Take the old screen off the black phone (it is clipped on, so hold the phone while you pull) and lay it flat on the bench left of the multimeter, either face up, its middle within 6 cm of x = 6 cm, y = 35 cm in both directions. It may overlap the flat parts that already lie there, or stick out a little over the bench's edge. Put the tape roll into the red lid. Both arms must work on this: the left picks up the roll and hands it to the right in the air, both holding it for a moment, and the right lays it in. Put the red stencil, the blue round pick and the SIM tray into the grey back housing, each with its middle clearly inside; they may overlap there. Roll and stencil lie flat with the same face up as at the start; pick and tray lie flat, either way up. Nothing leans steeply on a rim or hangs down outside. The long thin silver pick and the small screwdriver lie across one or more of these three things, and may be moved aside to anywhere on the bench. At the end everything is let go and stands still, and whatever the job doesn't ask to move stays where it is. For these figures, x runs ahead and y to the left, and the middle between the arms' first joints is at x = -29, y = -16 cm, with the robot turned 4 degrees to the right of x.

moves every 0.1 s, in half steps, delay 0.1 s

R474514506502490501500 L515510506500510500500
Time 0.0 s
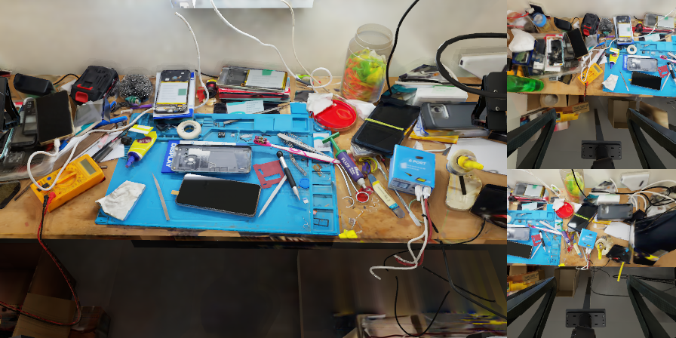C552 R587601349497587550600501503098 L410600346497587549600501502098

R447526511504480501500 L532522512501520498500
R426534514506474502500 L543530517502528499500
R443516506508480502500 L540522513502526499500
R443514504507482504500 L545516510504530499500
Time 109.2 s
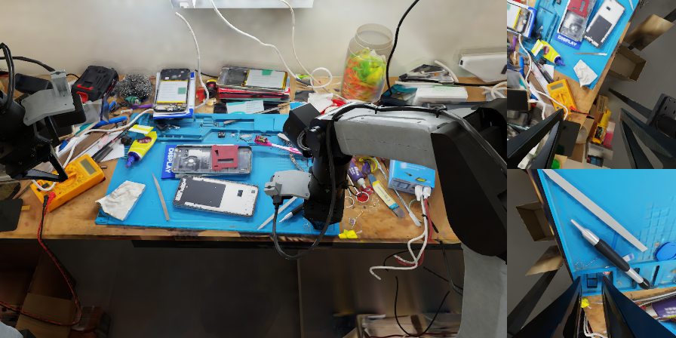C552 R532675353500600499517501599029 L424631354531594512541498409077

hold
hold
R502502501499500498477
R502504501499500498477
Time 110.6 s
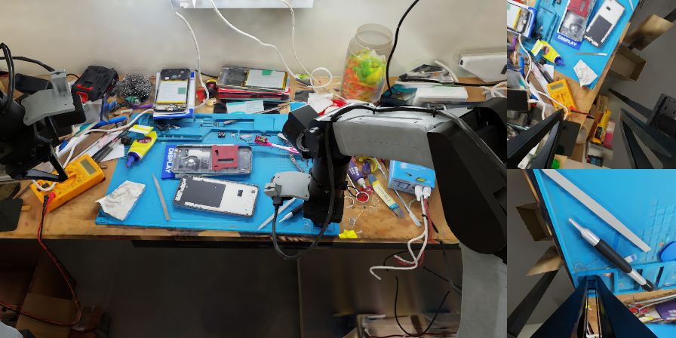C552 R532675353500600499518501598013 L424631354531594512541498409077

R497438505
R487410517507500504490
R459414537515506512490
R433424551521512522490
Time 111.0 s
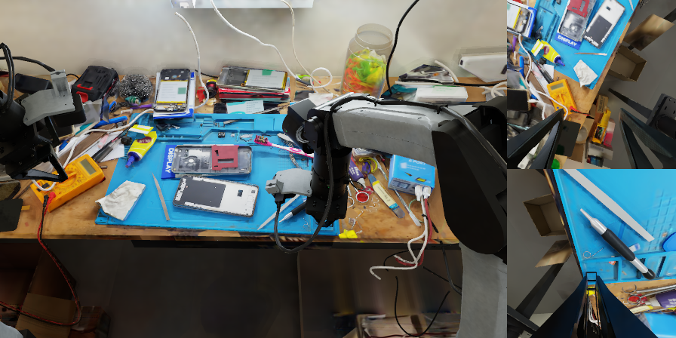C552 R533669352503600494518505598013 L424631354531594512541498409077

R432438546519514522490
R423456540515516522490
R416472538513518522490
R406484542512520524490
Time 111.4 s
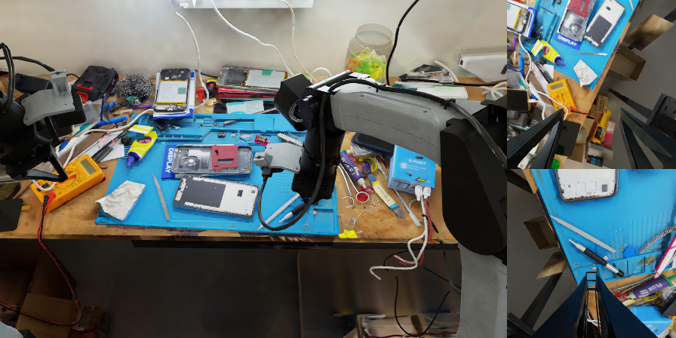C552 R525662359495600503526498597013 L424631354531594512541498409077

R426486530509516519490
R425484532509516521490
R418480538510518523490
R405480547514520526490
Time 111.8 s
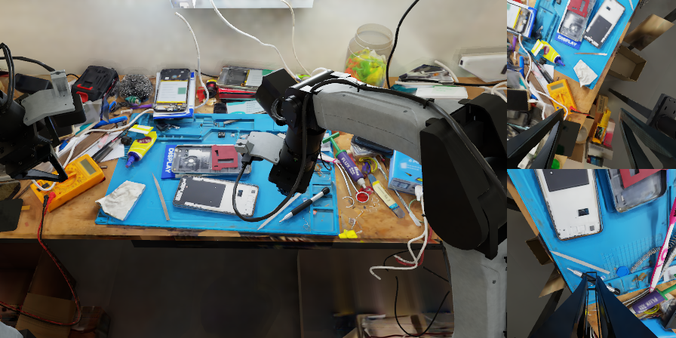C552 R515663364486599509535496594013 L424631354531594512541498409077

R426484530509516519490
R426484530508516519490
R418480536511518521490
R405480547514520526490
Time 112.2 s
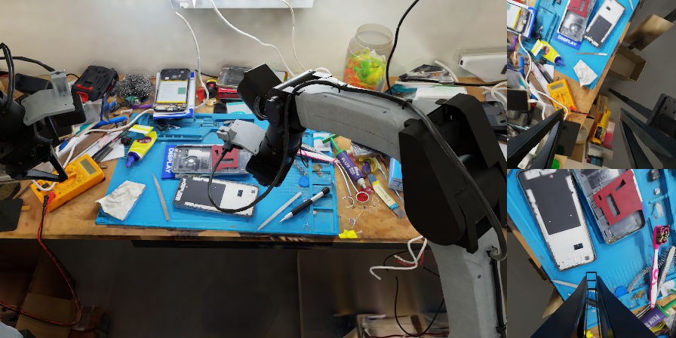C552 R502663372478596517545495589013 L424631354531594512541498409077

R426480530509516521490
R426480530508516519490
R420480537511518521490
R405478546514520524490
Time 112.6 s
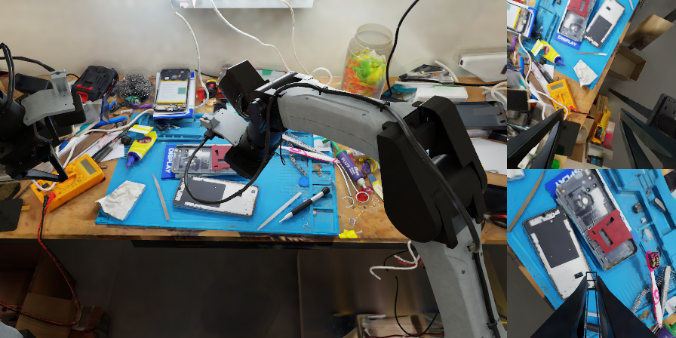C552 R492663377470592524554495584013 L424631354531594512541498409077

R428482529509516519490
R429480533510518517490
R423478540513520520490
R409476549517522523490
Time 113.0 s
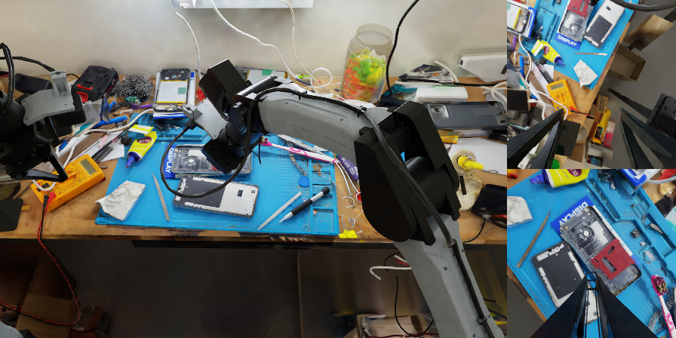C552 R482663382465589529560498580013 L424631354531594512541498409077

R432480532512516518490
R439488529511516515490
R444488533511516515490
R441490534513516514490
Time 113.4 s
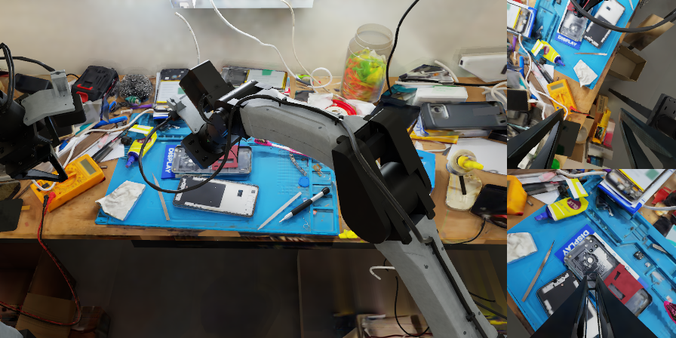C552 R471664388460584537568500574013 L424631354531594512541498409077

R455490521510512511490
R468496512509508506490
R479496509509504506490
R483498508509502504490
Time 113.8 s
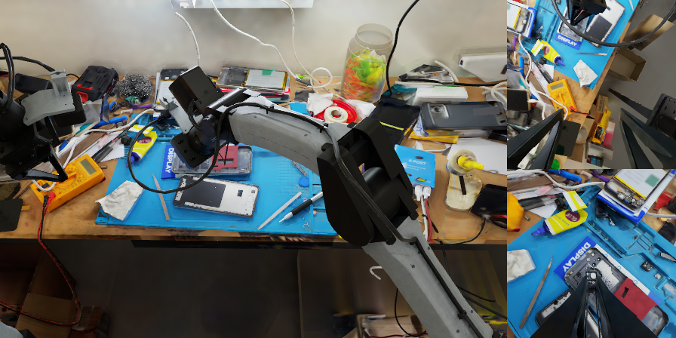C552 R467666390459582540571501571013 L424631354531594512541498409077

R489506501
R497518497
R495520495
R495522497
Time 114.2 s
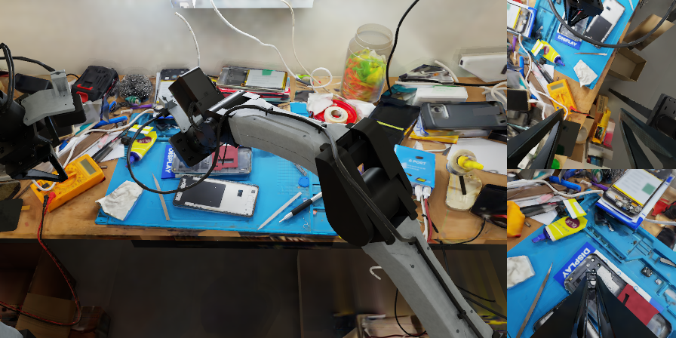C552 R466666391457580542571501570013 L424631354531594512541498409077

R497526495
R497522495
R497516495
R495510495
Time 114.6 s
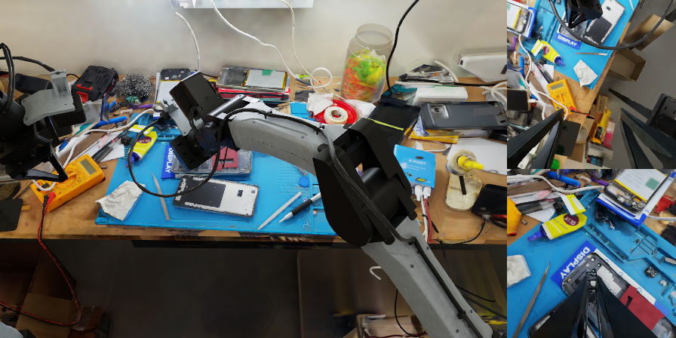C552 R466669391457580542571501570013 L424631354531594512541498409077

R495508495
R495508495
R495506497
R495504497
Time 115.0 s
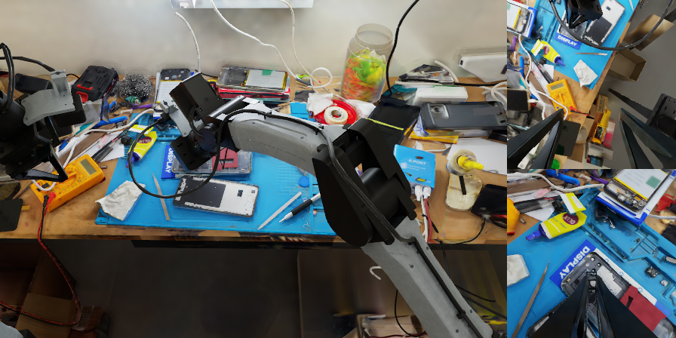C552 R466669391457580543571501570013 L424631354531594512541498409077

R497504497
hold
hold
hold
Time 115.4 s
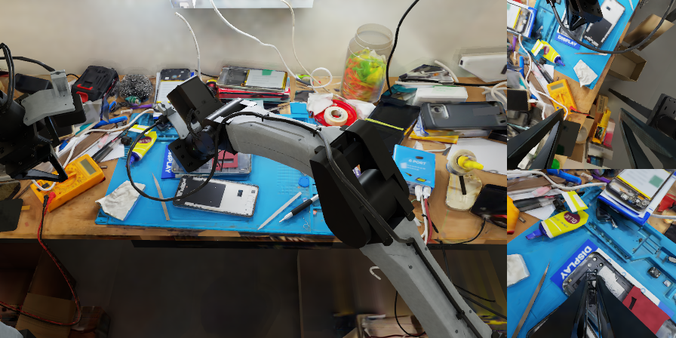C552 R465670391458580543571500570013 L424631354531594512541498409077

hold
R500500500500500500514
R500500500500500500512
R500500500500500500509
hold
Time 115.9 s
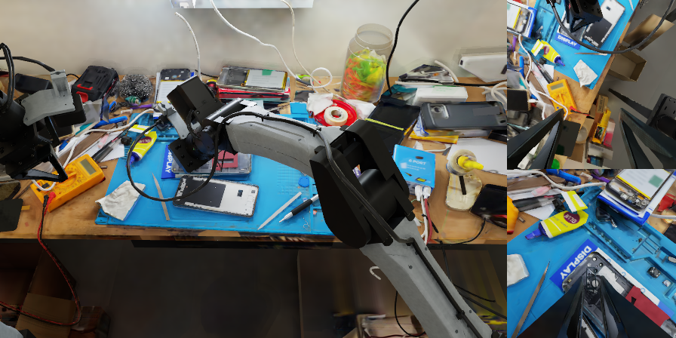C552 R465670391458580543571500570025 L424631354531594512541498409077

hold
hold
R495480505
R492462508
R493424511
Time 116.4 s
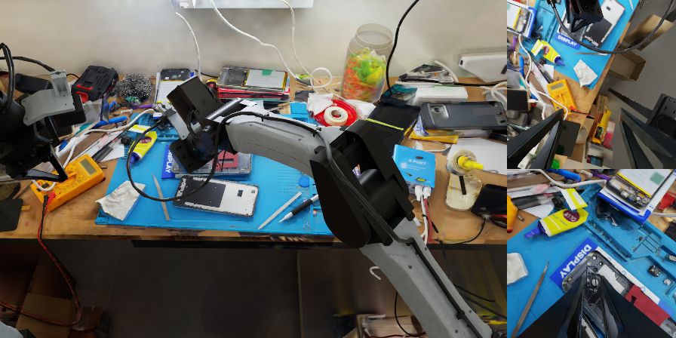C552 R466670390459581542571500570025 L424631354531594512541498409077

R495388513505500505500
R521400507497514503500
R547426504489526501500
R573452498482536499505
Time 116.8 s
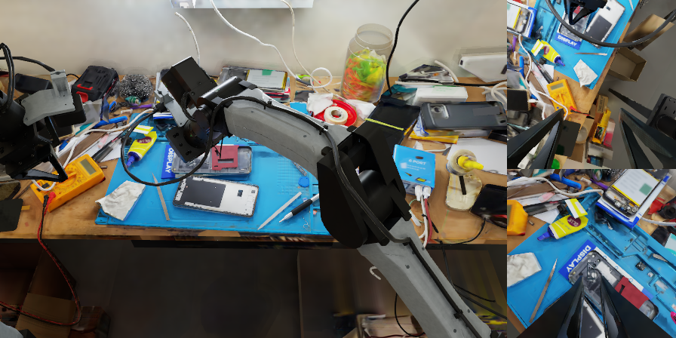C552 R468663389463585538573500569025 L424631354531594512541498409077

R581446500483542502505
R568436509491534504500
R570434508491536504500
R577440499489536501500
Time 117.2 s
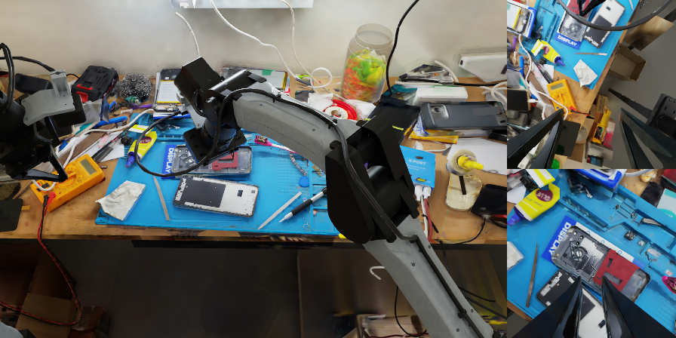C552 R479664386476592532584504554029 L424631354531594512541498409077

R565444498491530502500
R570444500491532502506
R577448497488536499506
R565448498492530500500
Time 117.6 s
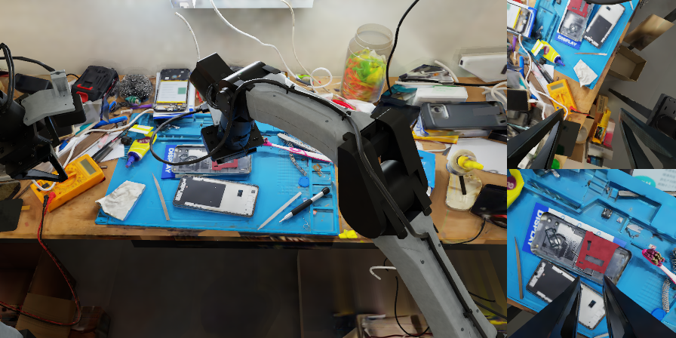C552 R489665384484595526591504542033 L424631354531594512541498409077

R568448501491534502500
R578450495488536499500
R565450496491530502500
R566452499491532502506
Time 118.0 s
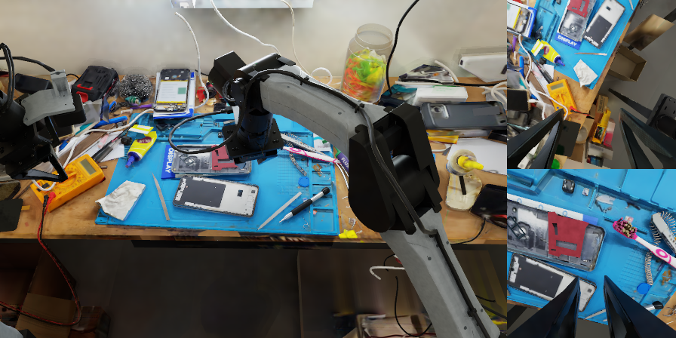C552 R502665382493598516597502524034 L424631354531594512541498409077

R575454491487534501506
R560454493491528502500
R559456495491530502500
R556458492489530501500
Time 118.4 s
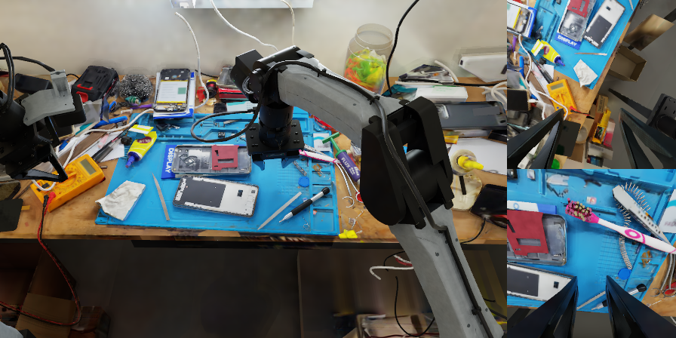C552 R511665381499600509599500511039 L424631354531594512541498409077

R554460491489528501500
R546464498495524505500
R537470499498518508500
R530472495500512508500
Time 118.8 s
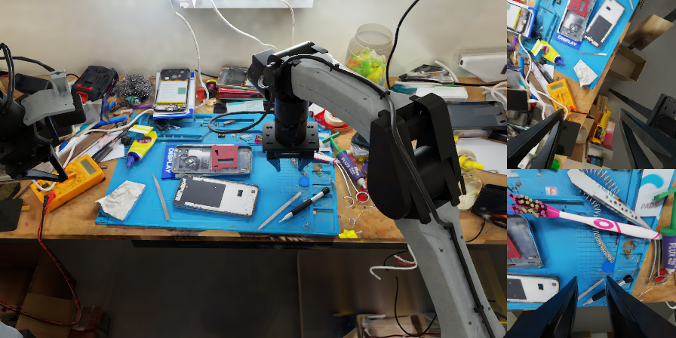C552 R520667378504600500600496498039 L424631354531594512541498409077

R523466498502510509500
R516460502504508509500
R515460504506508510500
R515462504506506508500
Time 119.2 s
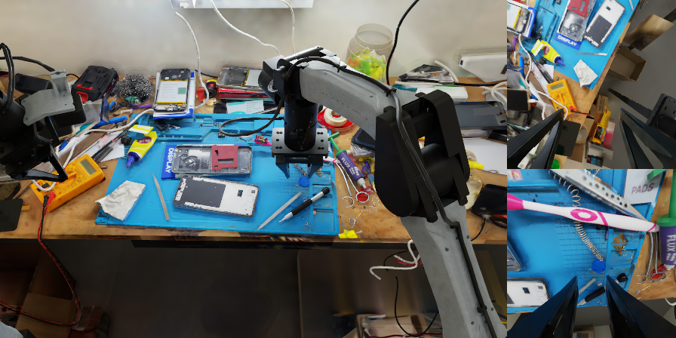C552 R523669377504600497600495495039 L424631354531594512541498409077

R517464505504506507500
R515462506506506508500
R511460507506506508500
R504458507508504508500
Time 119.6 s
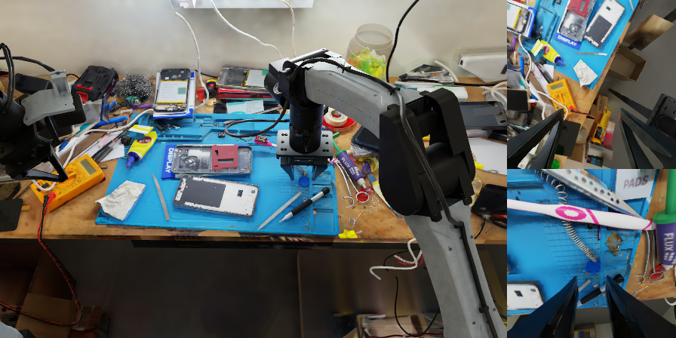C552 R526670376505600495600495493039 L424631354531594512541498409077

R502456509508504508500
R500454508508504508500
R500454508508504508500
R500460506506502508500
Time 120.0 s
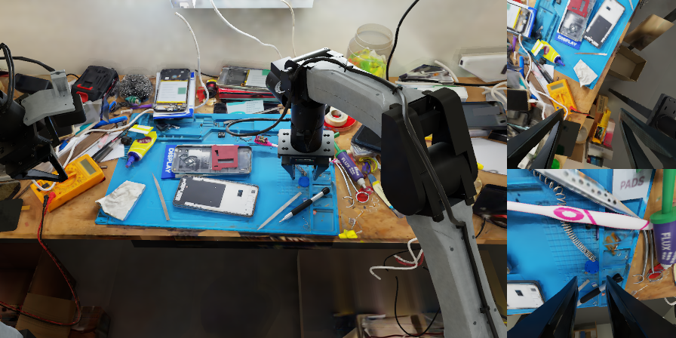C552 R526668377504600496600496492039 L424631354531594512541498409077

R501474504503502505500
R502492501
hold
hold
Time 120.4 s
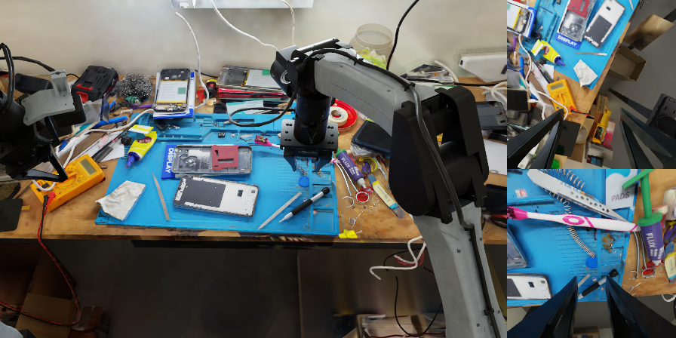C552 R526664378501600499600499491039 L424631354531594512541498409077

hold
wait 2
R499518502500500500505
R501532504500500500505
R504540499
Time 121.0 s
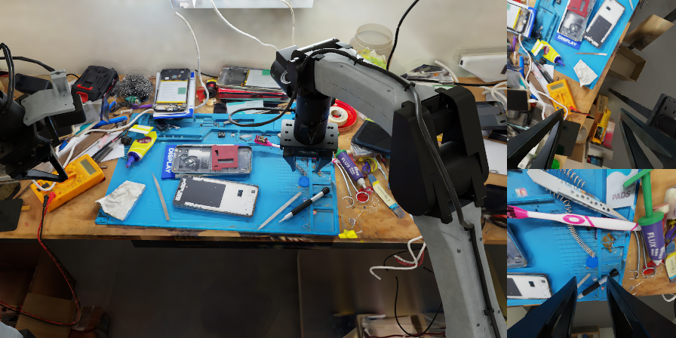C552 R526664378500600500600500491043 L424631354531594512541498409077

R508548492
R507548489495498497500
R504544491
R505538489495498497500
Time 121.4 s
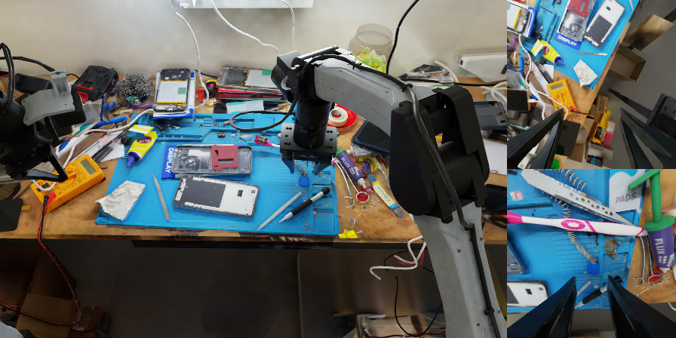C552 R526668379499600501600501490044 L424631354531594512541498409077

R505538489495498497500
R505540489495498497500
R505542489495498497500
R505544489495498497500
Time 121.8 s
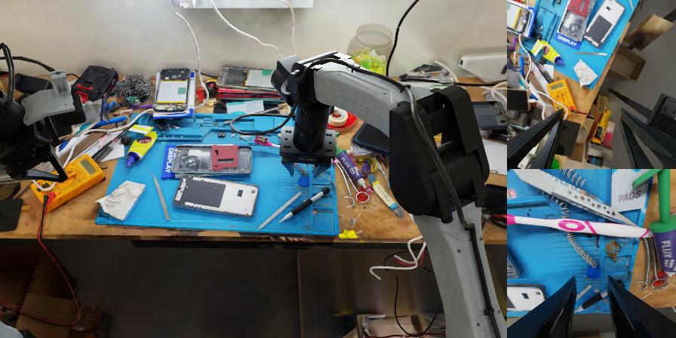C552 R526670379499600501600501490044 L424631354531594512541498409077

R505540489493498496500
R505534487493498496500
R505532489493498496500
R505532487493498496500
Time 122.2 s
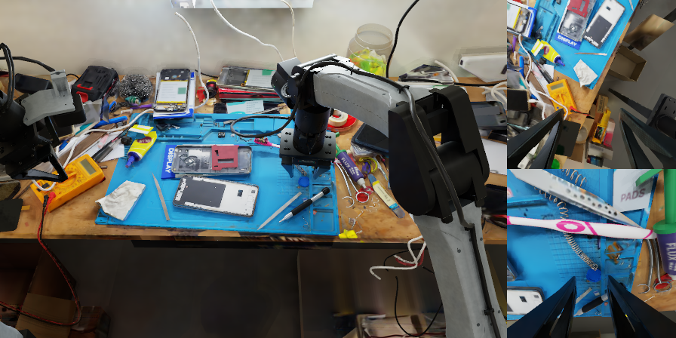C552 R526671379499600502600501490044 L424631354531594512541498409077

R505532487493498496500
R505532487493498496500
R504528491495498497500
R504524493
R503518495
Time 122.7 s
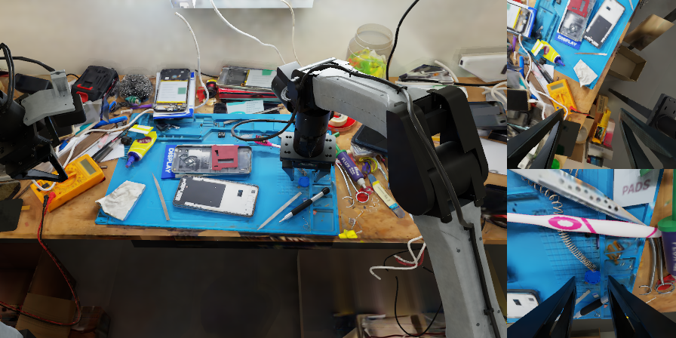C552 R526673378500600500600500490044 L424631354531594512541498409077

R501510496
R500502500
hold
hold
R499502502500500500468
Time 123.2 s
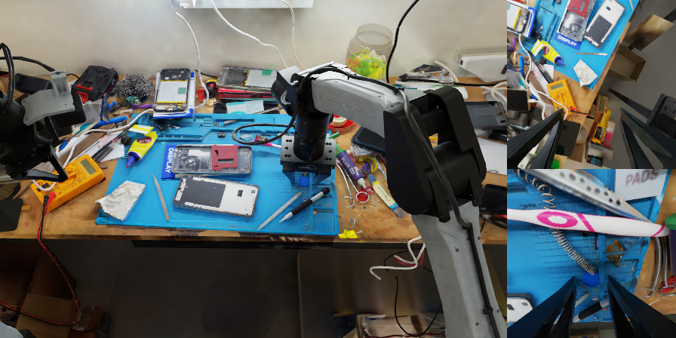C552 R527675377501600499600499490044 L424631354531594512541498409077

R500502500500500500468
R500500500500500500484
R502502501501500498489
R502502501501500498489
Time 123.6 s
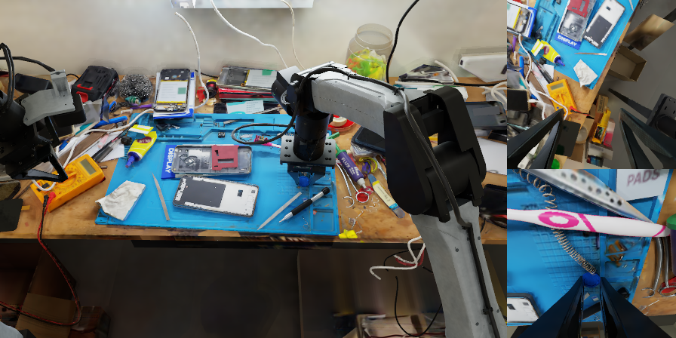C552 R527675377500600499600500490024 L424631354531594512541498409077

R502502501501500498489
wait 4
R500486494
R500468485
R501440490
R502410494
R466400518517492505490
R432402540534486511490
R441424528529486510490
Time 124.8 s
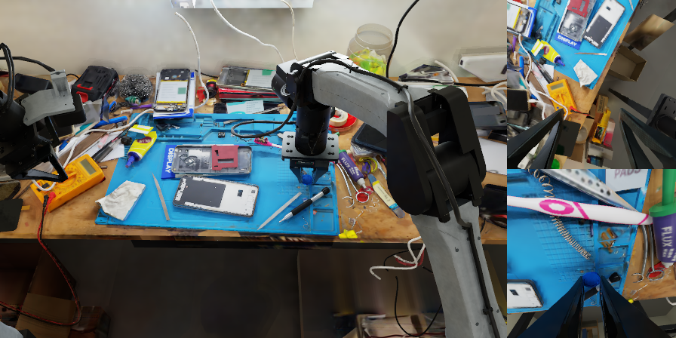C552 R525668376502600497600498492024 L424631354531594512541498409077

R432440522529482508490
R425448534535480507490
R420450537537478508490
R415454532538476506490
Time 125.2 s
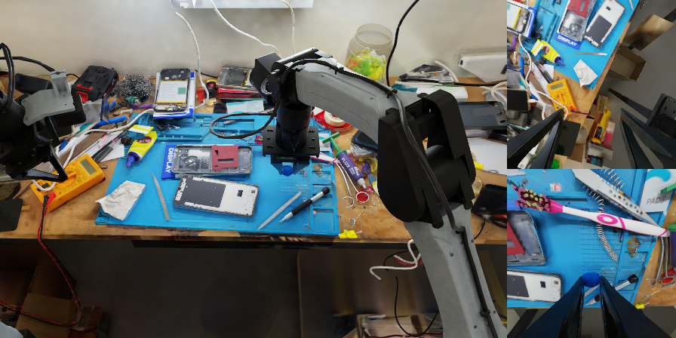C552 R516666378498600507600502501024 L424631354531594512541498409077

R415464532536476505490
R422466531534478505490
R419472533534476503490
R417480532532476502490
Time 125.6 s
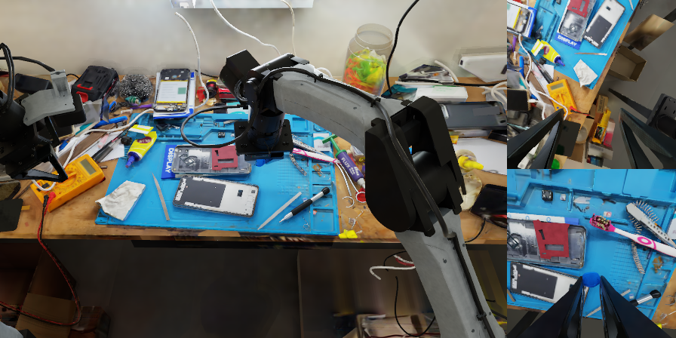C552 R502663382492597523599505514024 L424631354531594512541498409077

R420482529531478500490
R418480528532476502490
R414474529534476503490
R420472529532478502490
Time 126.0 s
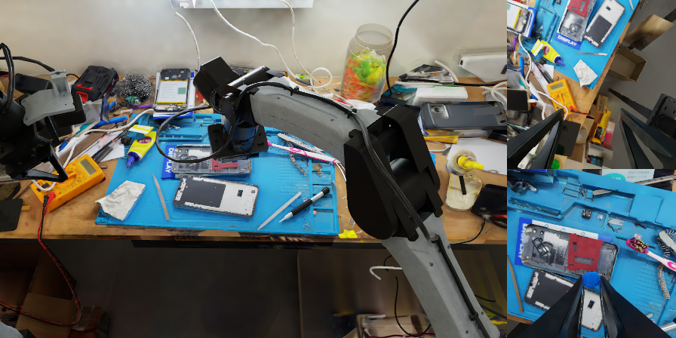C552 R489664386486593535596504527024 L424631354531594512541498409077

R425480526531480502490
R434486524529482501490
R445490521525484500490
R463484515518490501490
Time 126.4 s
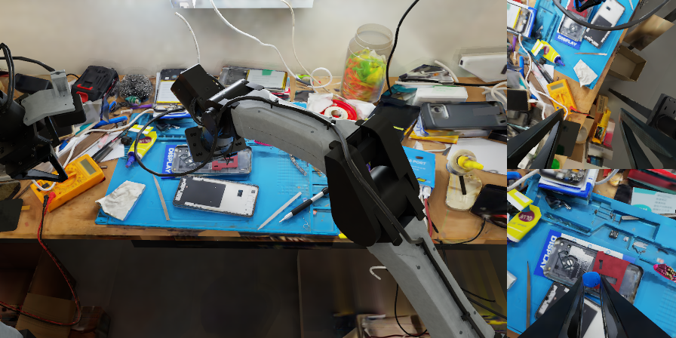C552 R477666389479587546592501539024 L424631354531594512541498409077

R479488511512494501490
R485490511510498501490
R488500507508498500490
R491506504506500500490
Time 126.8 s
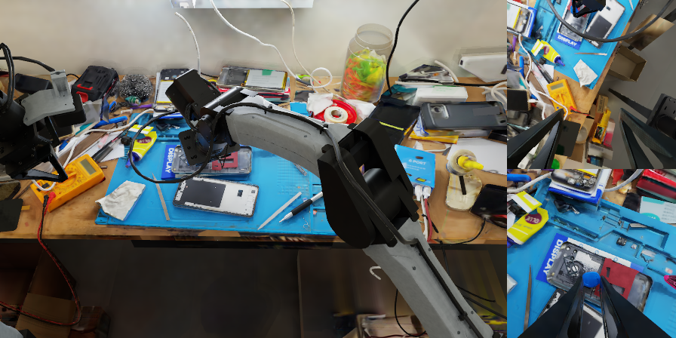C552 R475666390478585548591501541024 L424631354531594512541498409077

R494512500
R499518498
R499520496
R499520496
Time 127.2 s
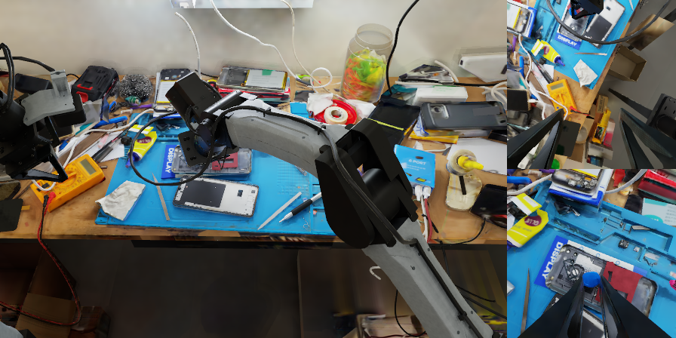C552 R475669391477584549591501541024 L424631354531594512541498409077

R497514497
R497506497
R497502497
R497498497
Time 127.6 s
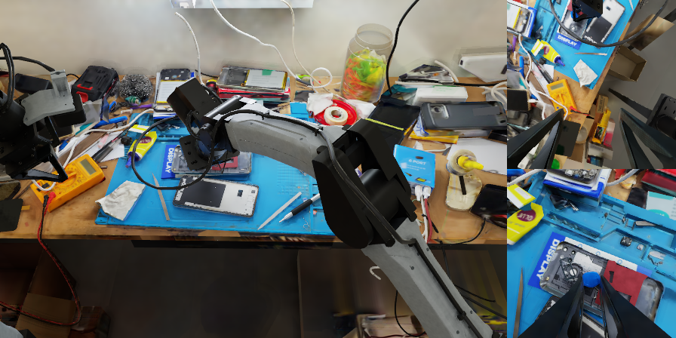C552 R475671391477584549591501541024 L424631354531594512541498409077

R497498497
R497498497
R497496497
R497498497
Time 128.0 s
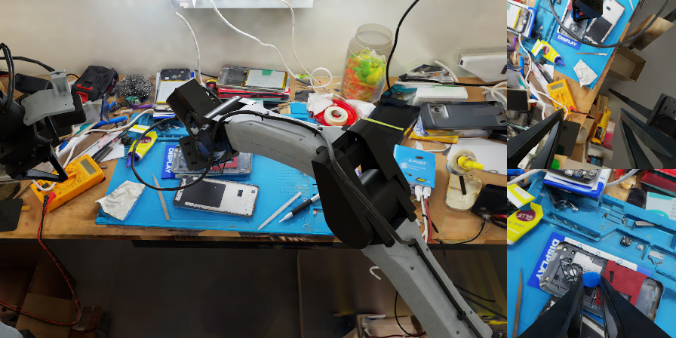C552 R475671391478584549591500541024 L424631354531594512541498409077

hold
hold
hold
hold
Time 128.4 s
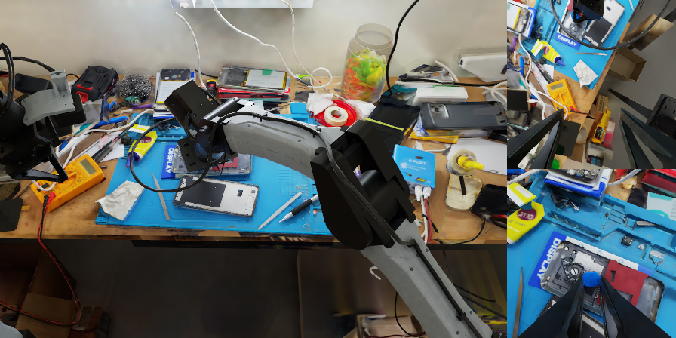C552 R474671390478584550591499541024 L424631354531594512541498409077

R500498500500500500514
R500498500500500500512
R499498502500500500508
hold
